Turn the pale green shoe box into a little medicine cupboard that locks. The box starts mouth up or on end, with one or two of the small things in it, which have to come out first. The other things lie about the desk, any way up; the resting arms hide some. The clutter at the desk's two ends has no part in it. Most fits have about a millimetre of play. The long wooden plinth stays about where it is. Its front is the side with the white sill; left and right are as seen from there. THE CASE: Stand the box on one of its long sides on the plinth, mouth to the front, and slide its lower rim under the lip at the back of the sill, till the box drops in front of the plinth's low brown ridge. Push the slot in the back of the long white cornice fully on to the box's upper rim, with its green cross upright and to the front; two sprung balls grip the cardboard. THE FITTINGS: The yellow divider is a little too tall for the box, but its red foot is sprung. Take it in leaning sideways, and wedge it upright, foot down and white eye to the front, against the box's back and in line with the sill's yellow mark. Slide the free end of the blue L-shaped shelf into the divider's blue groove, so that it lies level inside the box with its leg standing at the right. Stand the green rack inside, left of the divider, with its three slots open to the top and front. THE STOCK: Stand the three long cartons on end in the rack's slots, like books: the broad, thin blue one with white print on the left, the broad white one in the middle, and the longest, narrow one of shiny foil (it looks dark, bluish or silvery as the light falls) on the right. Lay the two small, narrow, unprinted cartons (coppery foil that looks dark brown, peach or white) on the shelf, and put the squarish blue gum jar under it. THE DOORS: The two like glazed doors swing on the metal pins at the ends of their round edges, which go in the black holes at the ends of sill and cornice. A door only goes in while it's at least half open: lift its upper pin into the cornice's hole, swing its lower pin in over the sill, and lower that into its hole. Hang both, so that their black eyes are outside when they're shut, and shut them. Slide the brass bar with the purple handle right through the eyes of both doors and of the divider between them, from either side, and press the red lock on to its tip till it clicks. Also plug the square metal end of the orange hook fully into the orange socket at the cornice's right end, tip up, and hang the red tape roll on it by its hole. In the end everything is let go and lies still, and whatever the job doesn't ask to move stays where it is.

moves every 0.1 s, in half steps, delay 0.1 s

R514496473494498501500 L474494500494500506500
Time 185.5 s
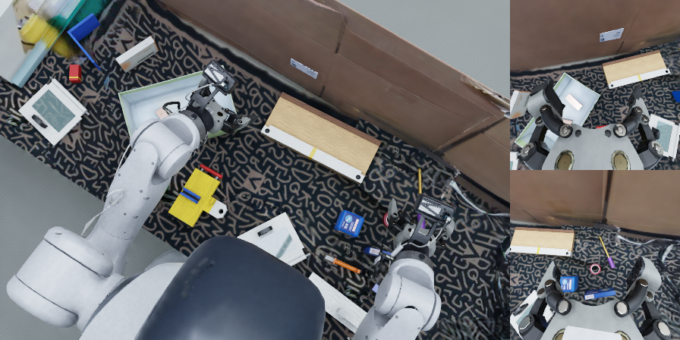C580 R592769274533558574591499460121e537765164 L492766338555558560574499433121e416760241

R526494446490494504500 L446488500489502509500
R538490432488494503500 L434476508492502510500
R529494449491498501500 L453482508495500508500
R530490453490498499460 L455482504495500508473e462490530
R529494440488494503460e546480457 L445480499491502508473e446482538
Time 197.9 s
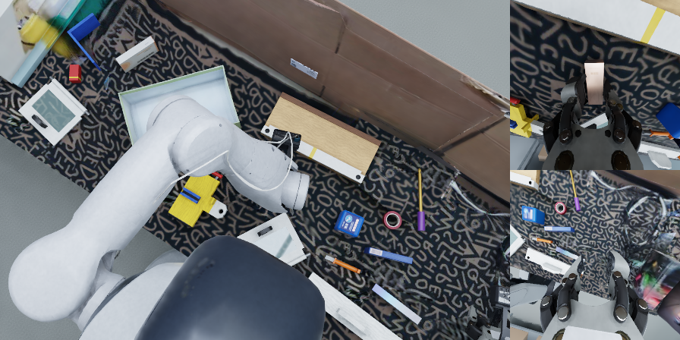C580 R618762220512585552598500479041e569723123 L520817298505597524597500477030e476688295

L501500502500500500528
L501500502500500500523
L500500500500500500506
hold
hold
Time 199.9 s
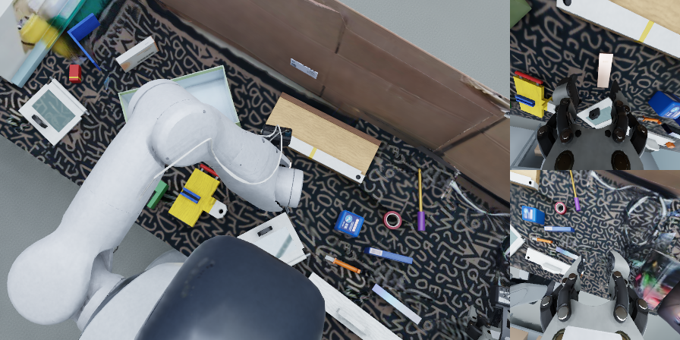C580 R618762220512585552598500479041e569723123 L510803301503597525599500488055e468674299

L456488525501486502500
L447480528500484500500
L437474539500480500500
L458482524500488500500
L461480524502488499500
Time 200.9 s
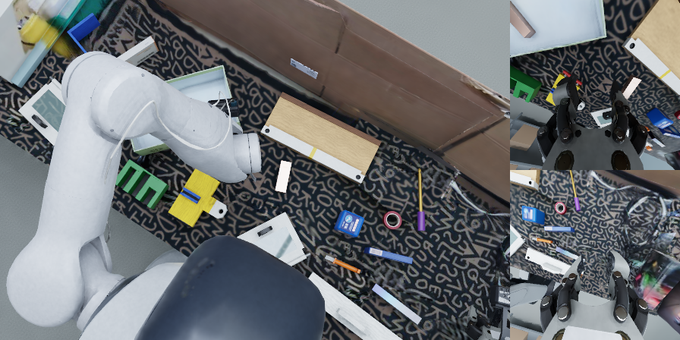C580 R618762220512585552598500479041e569723123 L488793313496597525599501513055e450663304

L438474536502480499500
L460482523500486500500
L458488524500486500500
L445488529500482500500
L434488534500480500500
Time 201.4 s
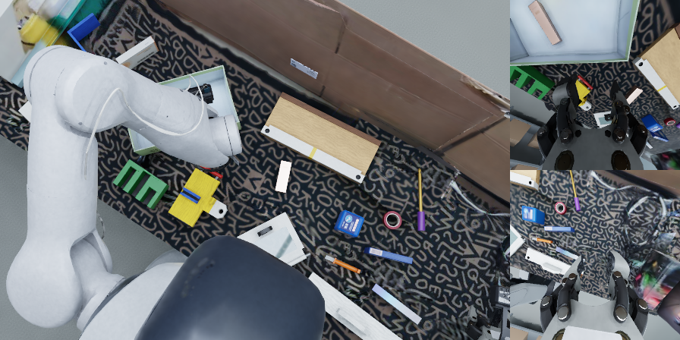C580 R618762220512585552598500479041e569723123 L473788321492597524596500529055e439658305

L457492522500486500500
L456504525500486500500
L446512531500482500500
L434514538503480501500
L458508526502486499500
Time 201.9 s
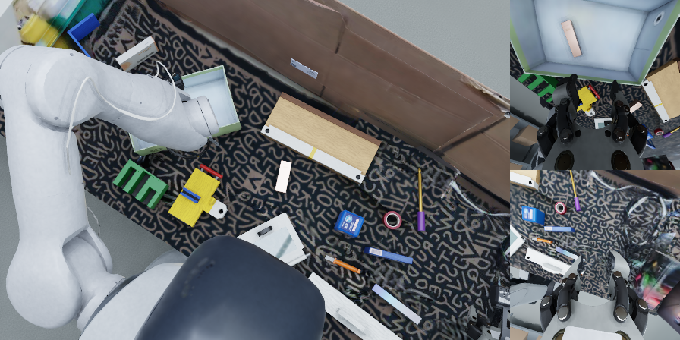C580 R618762220512585552598500479041e569723123 L461789327489597523591500542055e430659306

L460520523500488500500e473520510
L456534527500486500500
L445542525499482503500
L459532518498488501500
L469530515500492500500
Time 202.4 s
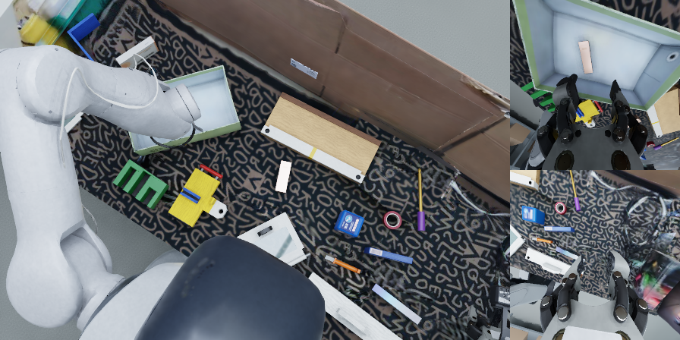C580 R618762220512585552598500479041e569723123 L451796333486597521585501552055e425664308

L473530514500492500500
L476528510500492500500
L480524510
L484520508501496502500
L485516507
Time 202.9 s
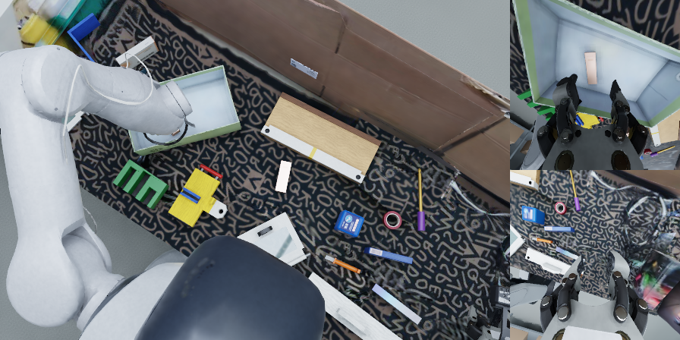C580 R618762220512585552598500479041e569723123 L446802336485597521582500557055e424668310

L490512506500496500500
L492510505
L490512504
L490512504500498500500
L490510504
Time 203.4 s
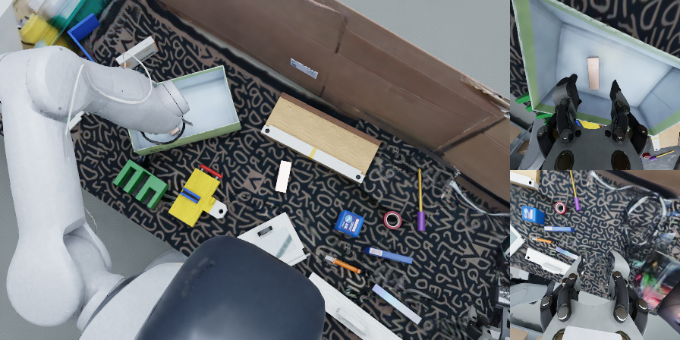C580 R618762220512585552598500479041e569723123 L444805337485597521581500558055e424670311

L495506503
L497504502
hold
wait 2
L497524507
L493546511
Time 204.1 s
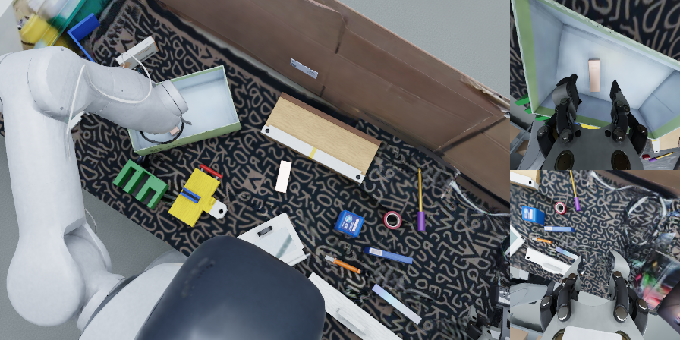C580 R618762220512585552598500479041e569723123 L442808338485597521581500559055e424674311

L493550507
L494544506
L496534505
L498526504
L501512502
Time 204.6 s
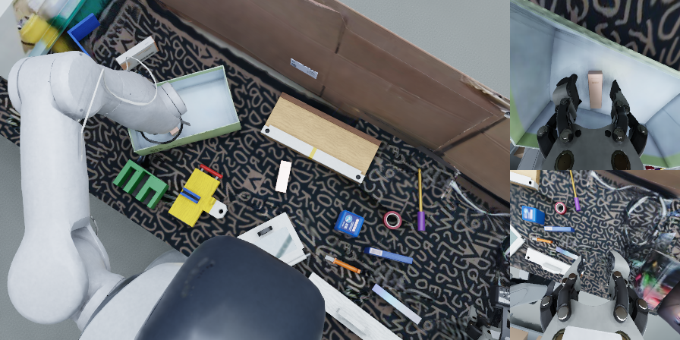C580 R618762220512585552598500479041e569723123 L440817340484597521581500559055e426680313

L503504501
L506500501500500500460
L506500501500500500460
L503500501500500500460
L502500499500500500474
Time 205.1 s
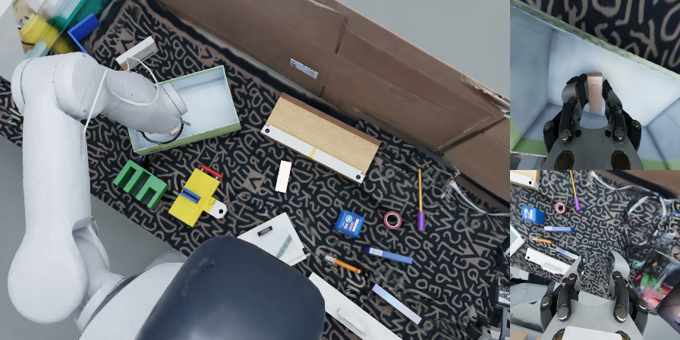C580 R618762220512585552598500479041e569723123 L441818340484597521581500559026e427681313

L502500499500500500475
L502500499500500500475
L500482500
L500466500
L498442504
L498426501
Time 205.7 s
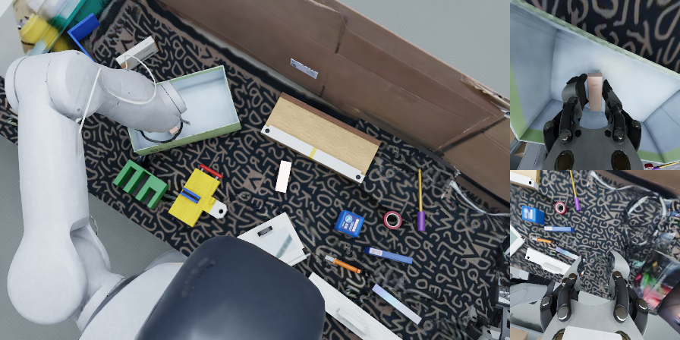C580 R618762220512585552598500479041e569723123 L441811339484597520581501559026e424676312

L500420504
L502420503
L502420503
L502420503
L501452502
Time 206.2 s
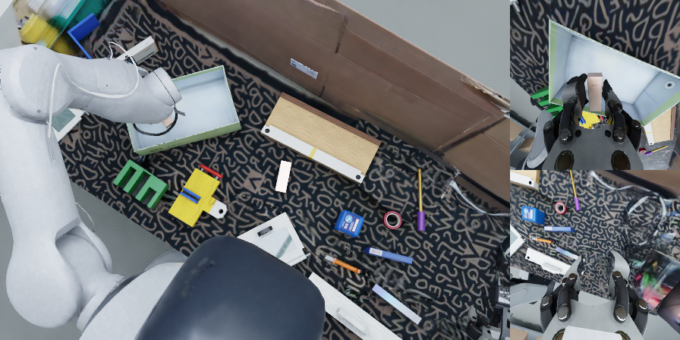C580 R618762220512585552598500479041e569723123 L441791340484597521581501559026e419662307

L503484501
hold
hold
hold
L524490485500502500490
L549480472500506500490
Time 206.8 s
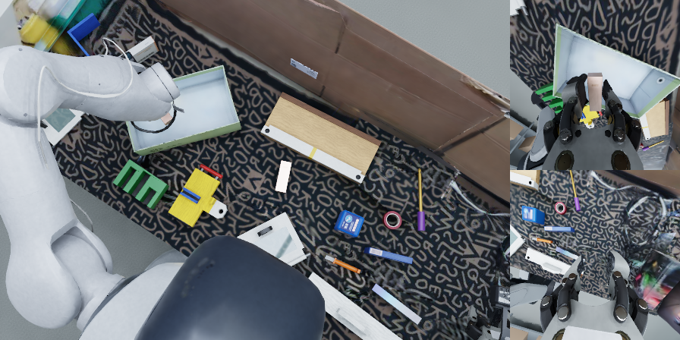C580 R618762220512585552598500479041e569723123 L444788338484597521581501559026e419658305

L565474469500510500490
L546480479500508500490
L546490476500508500490
L555498468500508500490
L567500461499510498490
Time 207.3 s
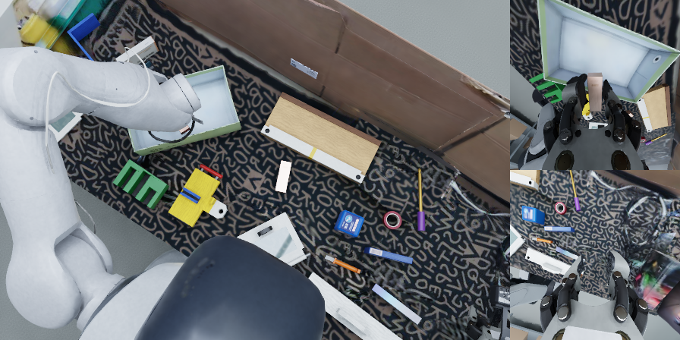C580 R618762220512585552598500479041e569723123 L456785331486597522584501554026e425656305

L542500474500506500490
L544508475500506500490
L554518469500508500490
L566520466500510500490
L543514478
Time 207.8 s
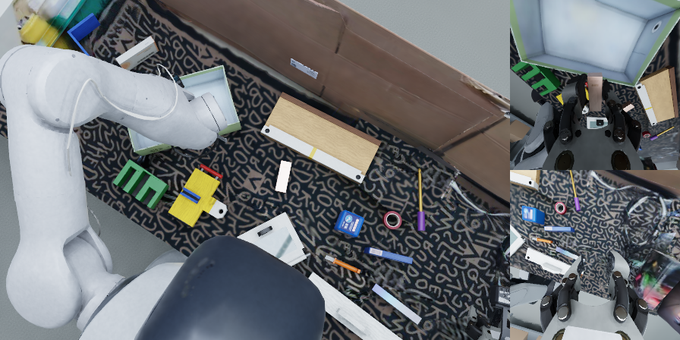C580 R618762220512585552598500479041e569723123 L470788323487597522588501548026e437659306

L541520479500506500490
L548530475500506500490
L559536466499508498490
L540526477
L536530478500504500490
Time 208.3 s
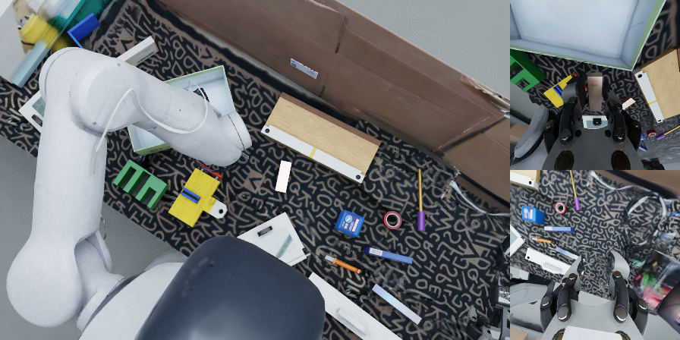C580 R618762220512585552598500479041e569723123 L480794317488597522590501544026e447665306

L543540478500506500490
L551548468500508500490
L534534479
L533536477499504498490e528538499
L539546480500504500490
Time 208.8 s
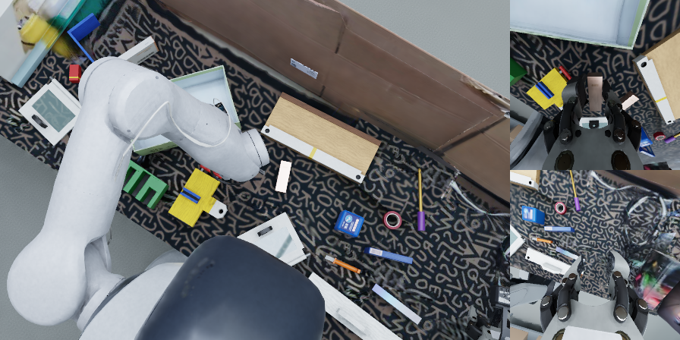C580 R618762220512585552598500479041e569723123 L490805312489597524592501540026e457675305

L546554472498506501490
L532536480
L513536490
L503544498e528528488
L499540498e528522485
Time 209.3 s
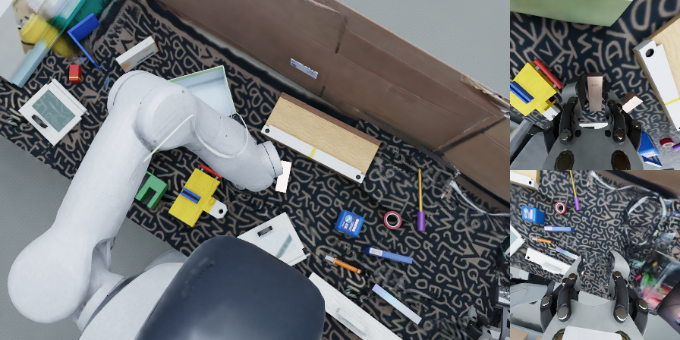C580 R618762220512585552598500479041e569723123 L495815308490597523592501539026e463683304

L497528502
L499514503
L502506499
L503502501502502499527
L502502499502502499527
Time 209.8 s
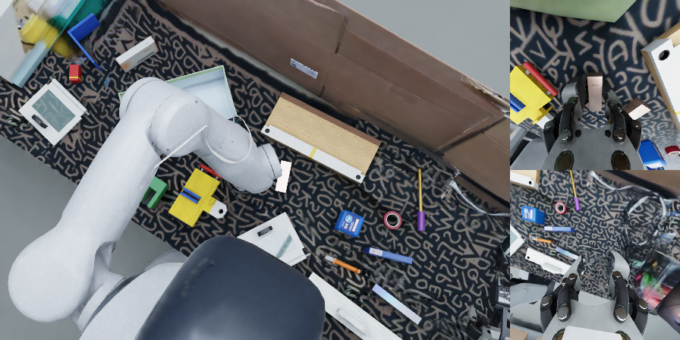C580 R618762220512585552598500479041e569723123 L495818309490597524592501538038e466686303

L499502498500500500522
L499500498500500500505
hold
hold
hold
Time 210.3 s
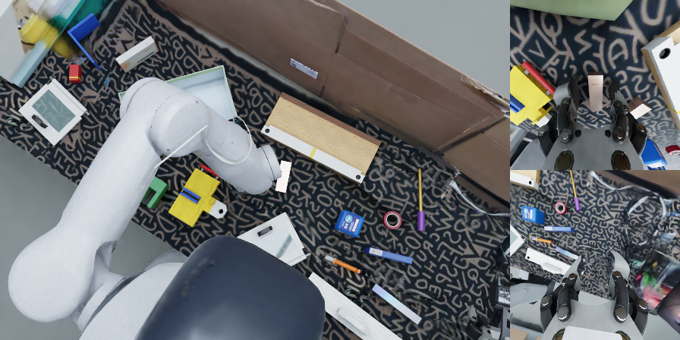C580 R618762220512585552598500479041e569723123 L495818308490597523593501538051e466684302

L502474496
L506450491
L511440488e503442489
L509440485e503442486
L506464491
L505488497
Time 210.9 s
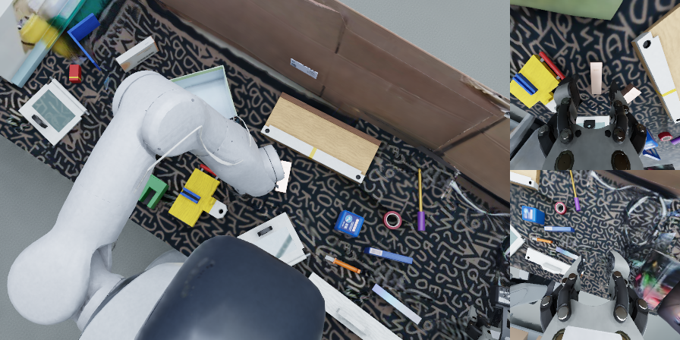C580 R618762220512585552598500479041e569723123 L496806306490597524592500538051e466675301

hold
hold
L486482508508488497500
L471462518516474495500
L464454522517468494500
L467454523518468491500
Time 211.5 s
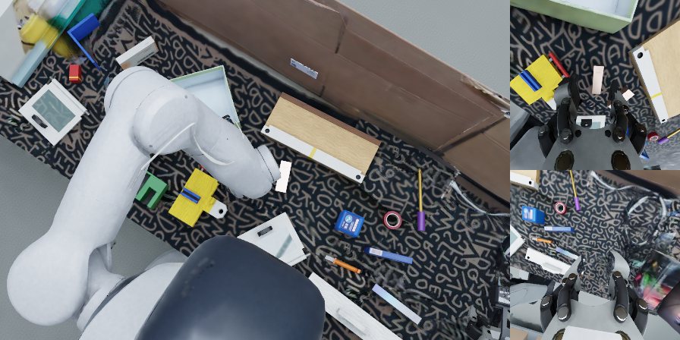C580 R618762220512585552598500479041e569723123 L491800309488594531585494552051e462671302

L464456525515468491500e442484524
L462458526514468489500e429490530
L462460526512466485500
L461460524509466485500
L461462529508468483492e414492521
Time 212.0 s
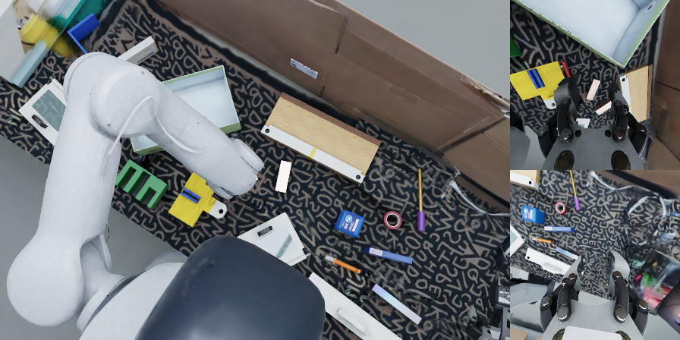C580 R618762220512585552598500479041e569723123 L481788316488591540562475575050e445666307

L457464529507468484492e402500521
L460468527503466479491
L462468530503468479495
L457472534502470477494
L457474534501470476500e381514494
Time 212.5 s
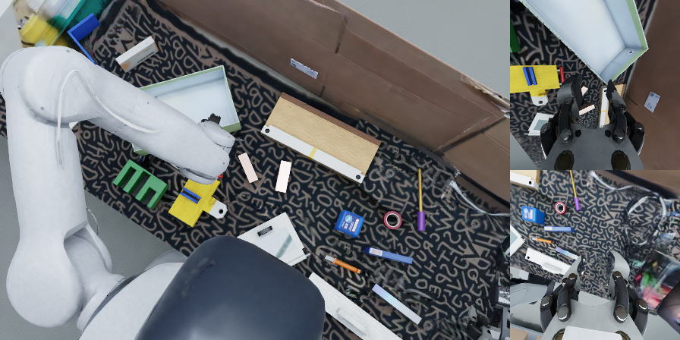C580 R618762220512585552598500479041e569723123 L470780324493591540533464587038e421665307

L454478536500470474494e371524486
L457482534498472471495
L456486535496474472493
L455490533494476471495
L454494536494476468500
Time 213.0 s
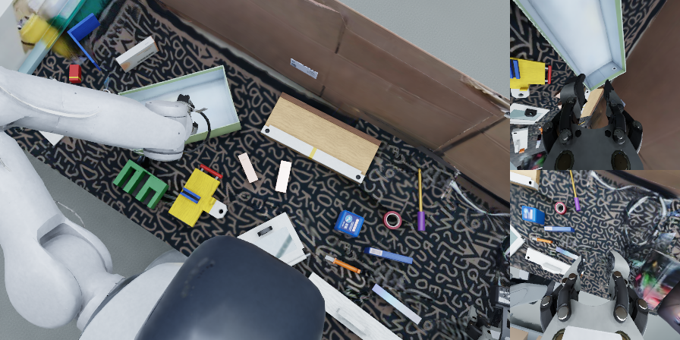C580 R618762220512585552598500479041e569723123 L459776333508592537503462593029e391673298

L453498538494476468500
L454506540493480466500
L456510539492482465500e400620407
L455516537490484464500
L448520542490484464500
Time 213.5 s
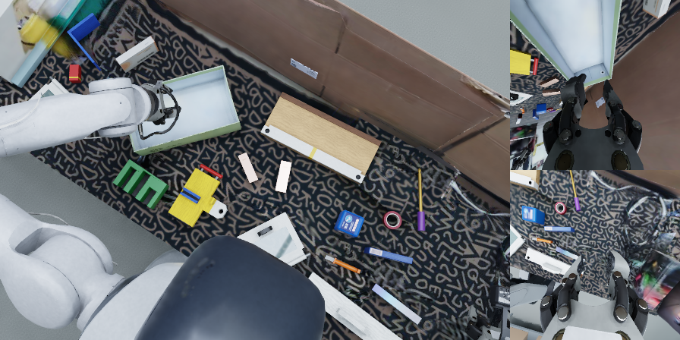C580 R618762220512585552598500479041e569723123 L449778342532589532480473594029e370692281

L450530541490488464500e471592426
L449536539488492465500e484576444
L460540534488494465500
L461538531490496473500
L464538522492496479500
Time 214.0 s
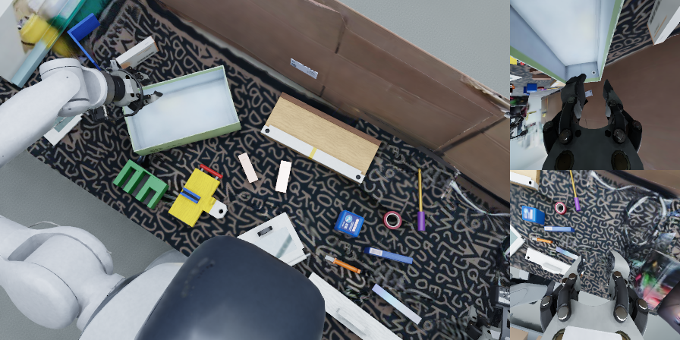C580 R618762220512585552598500479041e569723123 L439786349556579525471490595028e365705272

L471532518493498485500
L478528514495500489500
L482522513496502490500
L487518510496500490500
L489514509499500494500e506504510
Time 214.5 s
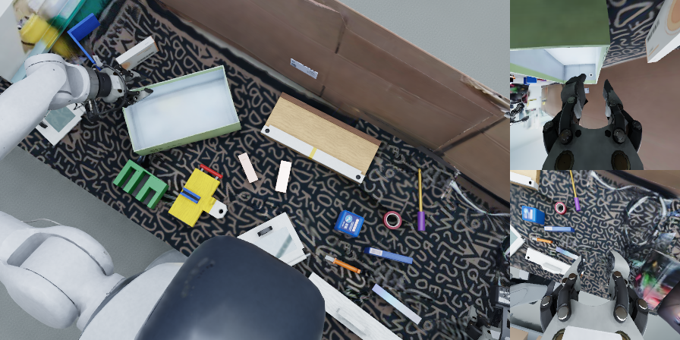C580 R618762220512585552598500479041e569723123 L435792352563574521472497596028e367708273

L492512505499500494500e506500510
L490512506498502497500
L492514505497500495500
L493512507499500494500
L495508503e505498508
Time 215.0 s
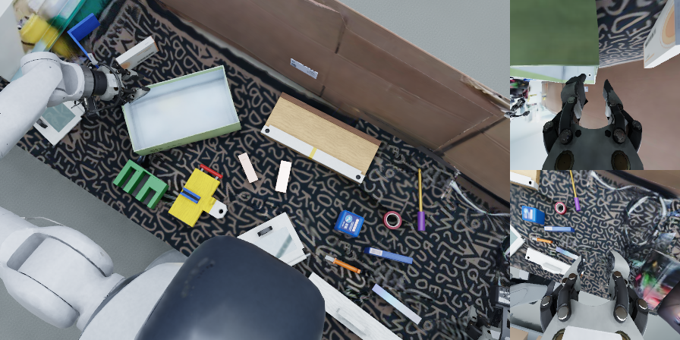C580 R618762220512585552598500479041e569723123 L433794354567571519473500596028e368710275

L498504504e501490509
hold
hold
hold
hold
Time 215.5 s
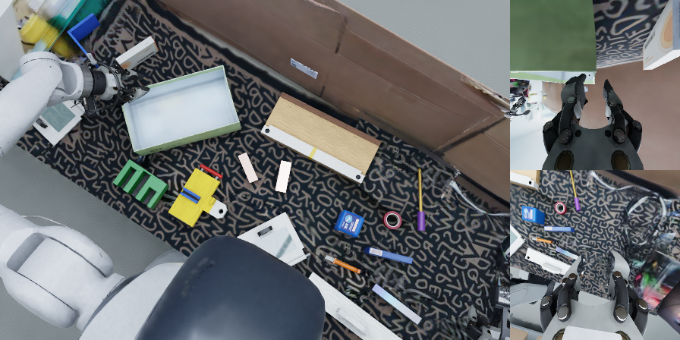C580 R618762220512585552598500479041e569723123 L433795354568571519473500596028e370712276

L515518505
L532534510
L541534510
L538528512
L527522509
L521518503e514508515
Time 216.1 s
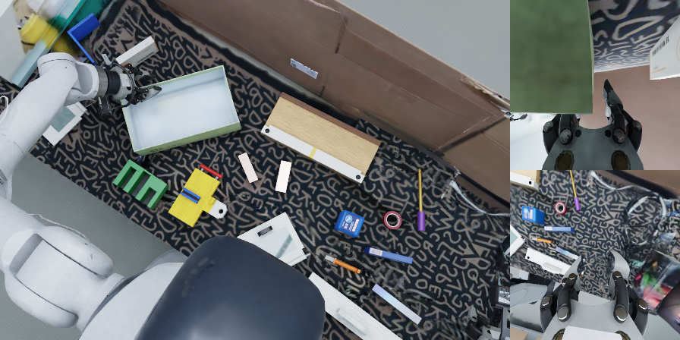C580 R618762220512585552598500479041e569723123 L441802357567571520472500596028e374720277

L510510501e507496515
L502504499
L499500503500500500471
L501500502499500498471
L502500499499500498485
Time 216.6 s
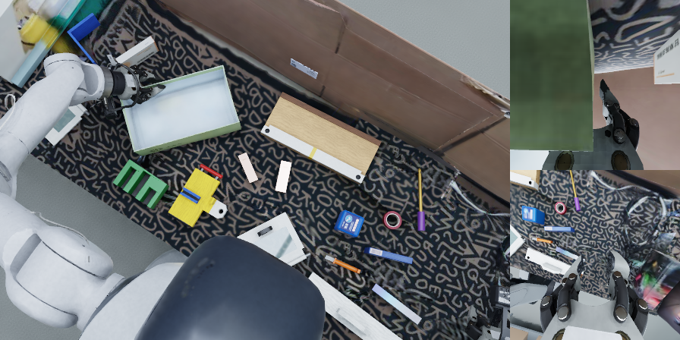C580 R618762220512585552598500479041e569723123 L442803357568571519473500596002e375720279

hold
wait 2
L501478497
L499456498
L499440506
L500442504
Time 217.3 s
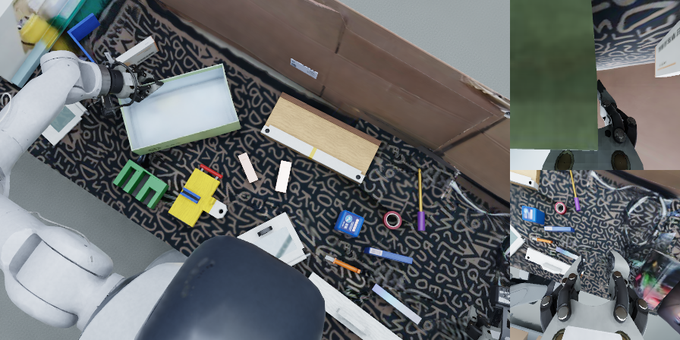C580 R618762220512585552598500479041e569723123 L442796357568571519472501596002e373716279

L501466502
L500488500e497482507
Le499490506
hold
L504496502
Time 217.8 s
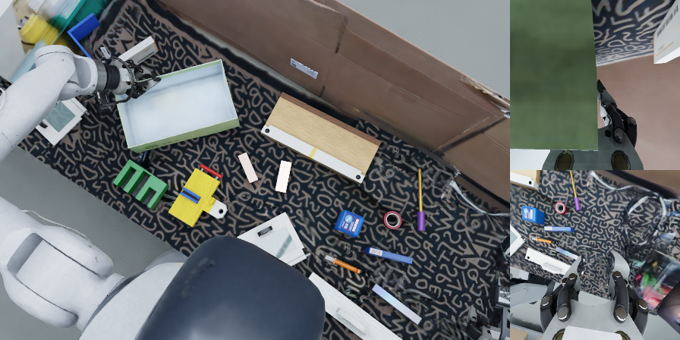C580 R618762220512585552598500479041e569723123 L441793356568571519473500596002e371710279

L502494503
L501496502
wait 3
L534476491516506499498
L564452482531512497498
L580444469535518495498
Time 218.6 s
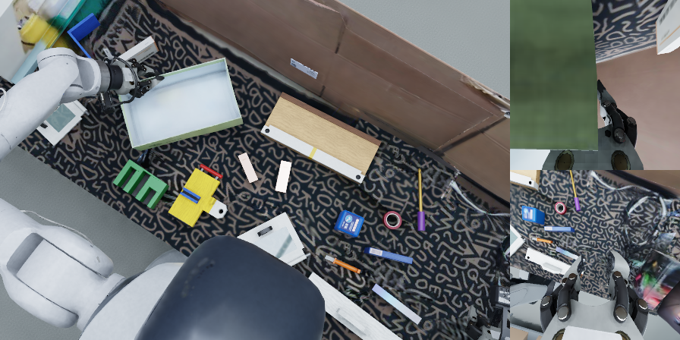C580 R618762220512585552598500479041e569723123 L450786355570566527477486596002e370707279

L576454467534518498498
L572462467531516497498
L566464473528514496498
L549474481521510496498
L551472483523508495498
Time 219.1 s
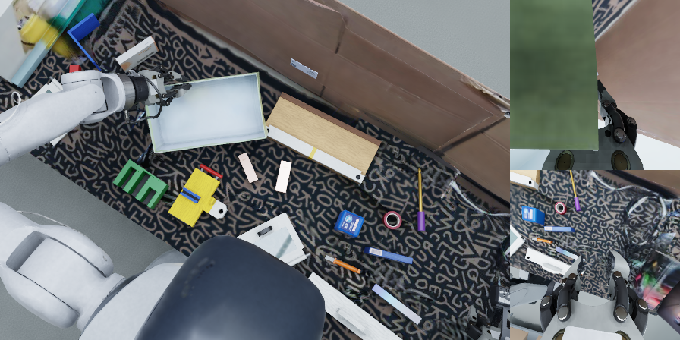C580 R618762220512585552598500479041e569723123 L466777350575556535487461591002e369703279

L559470482528510496498
L553478479521510496498
L553480483521508496498
L560478484528510496498
L552478482521508496498
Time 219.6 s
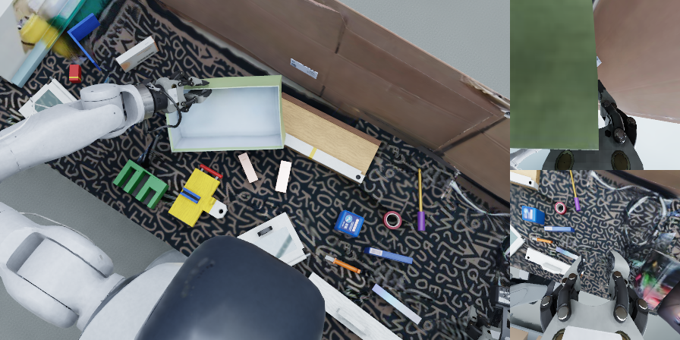C580 R618762220512585552598500479041e569723123 L479772345579546540493442581002e370710278

L551482483521508496498
L562480483530510495498e520556490
L552486484520508495498e518548491
L552486484520508495498
L560486484530510495498
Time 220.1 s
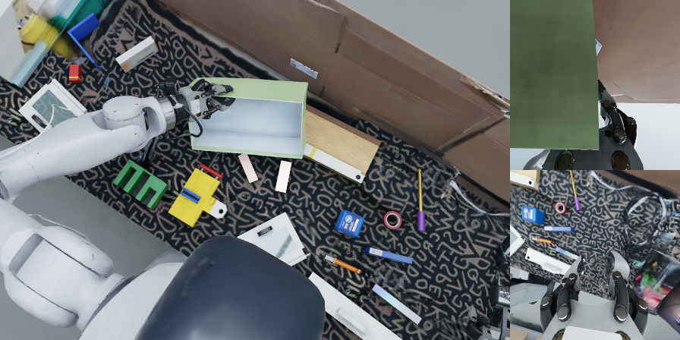C580 R618762220512585552598500479041e569723123 L493767341584534542498424565002e375722276

L548492487521508496498
L548494487520508497498
L560492484528510496498
L549494484521508496498
L550496486521508496498
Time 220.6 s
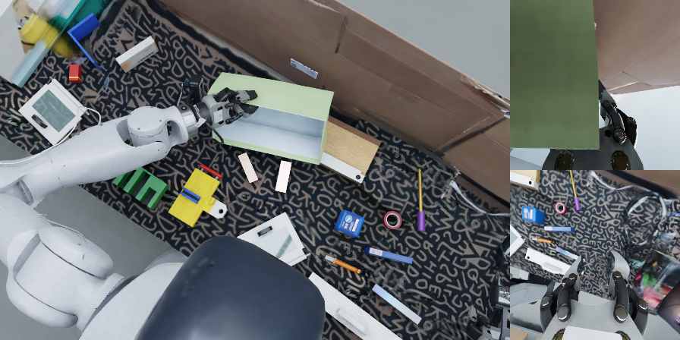C580 R618762220512585552598500479041e569723123 L505766336588524541501414550002e381731276

L560496484530510495498
L551498483520508495498
L550504486520508497498
L560504484528510496498
L549502484521508496498
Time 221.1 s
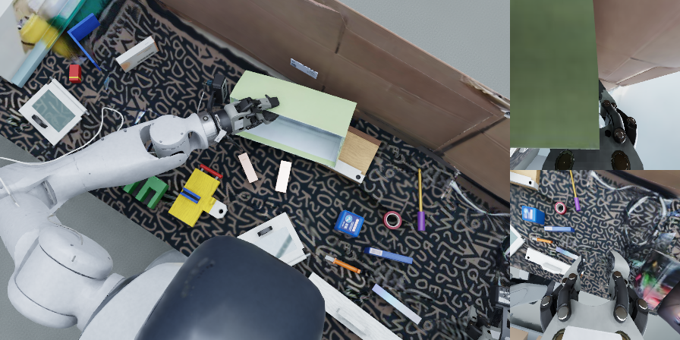C580 R618762220512585552598500479041e569723123 L520767332592511537501404526002e391739277

L545506486520508497498
L551506487524508497498
L551508483521508496498
L530504491512504497498
L523504495509504499498
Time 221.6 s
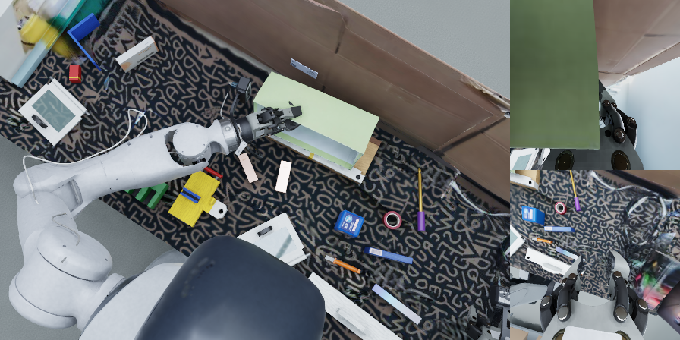C580 R618762220512585552598500479041e569723123 L529768329594504533501401511002e399744278

L525504494512504497498
L525502494512504497498e525516494
L522504493509504499498
L516502499506500499498
L513500499506500499498
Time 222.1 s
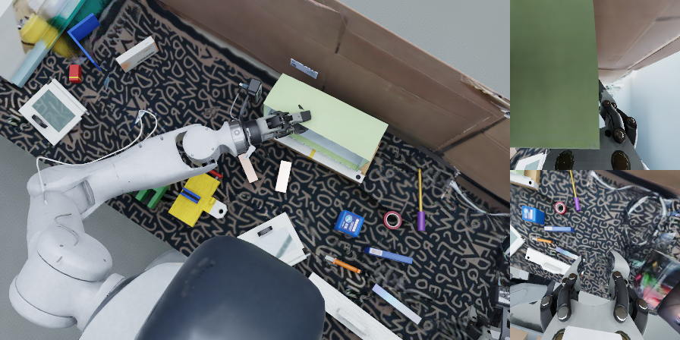C580 R618762220512585552598500479041e569723123 L534770327595501530500400503002e404747278

L514500496506502499498
L513500499506502499498
L515502498506502499498
L511500498
L506498499
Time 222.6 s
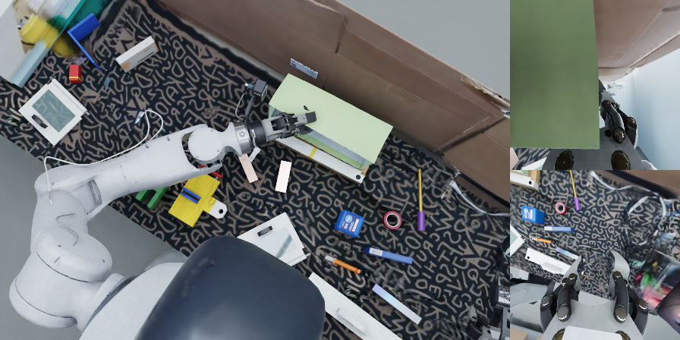C580 R618762220512585552598500479041e569723123 L537771326596499528499400498002e407748278

L503496501
hold
hold
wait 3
L500506500
L500512500
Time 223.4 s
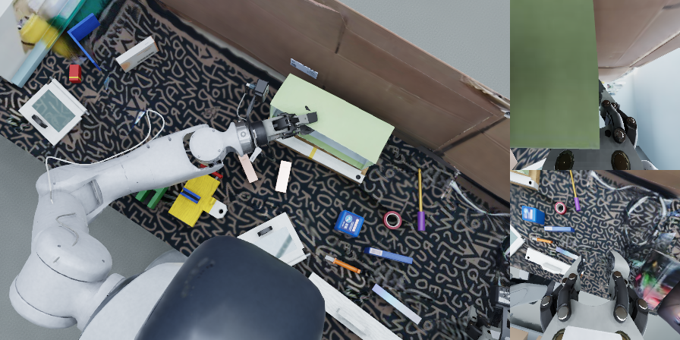C580 R618762220512585552598500479041e569723123 L538771326596498528499400498002e407748278

L500512500
L499510498501498502498
L499512498
L501510497
L501512497
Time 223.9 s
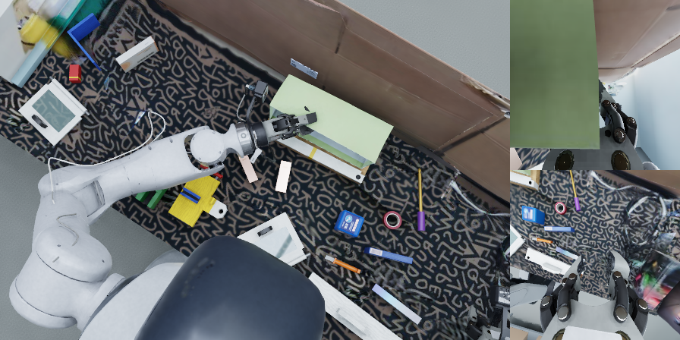C580 R618762220512585552598500479041e569723123 L537773327596499529500400497002e408748278

L499514498498498501498
L499510498
L501508497
L502506499
L500506500
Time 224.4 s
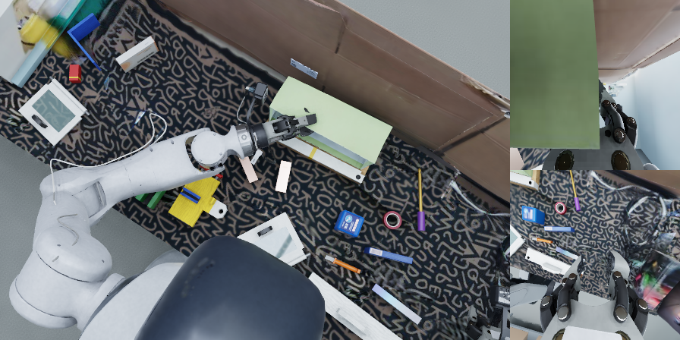C580 R618762220512585552598500479041e569723123 L538775326595499530500400498002e409749277

L499506498
L499508498
L499508498
L499510498
L499510498
